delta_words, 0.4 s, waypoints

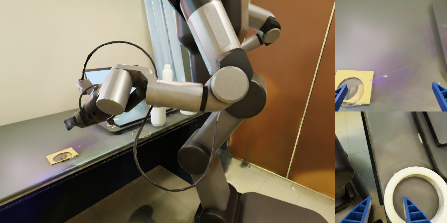R 161 315 988, -53 79 -32, -53 -1 85, 38. L -290 264 594, -60 58 54, 65 -3 76, 102. Camera 378, 0 35 94, 100 0 0

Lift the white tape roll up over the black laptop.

R left 9 down 47 near 4 tipaway 0 close 1
